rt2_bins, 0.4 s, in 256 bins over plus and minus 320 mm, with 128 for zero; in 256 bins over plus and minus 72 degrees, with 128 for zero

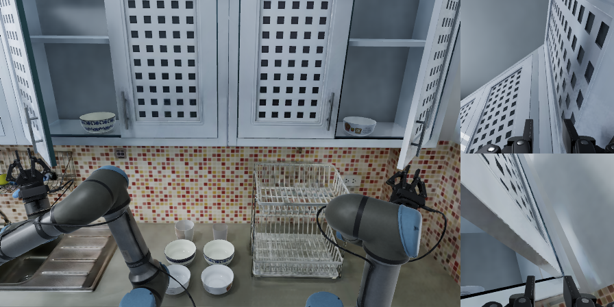R 273 -665 578, 62 -49 61, -39 -87 -30, 31. L 259 728 650, 35 25 90, 59 -81 0, 31. Camera -774 10 1057, 93 -1 -37, -1 -100 0

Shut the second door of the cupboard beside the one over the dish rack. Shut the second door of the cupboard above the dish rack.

0 118 115 123 130 127 127 164 128 128 128 128 128 128 165
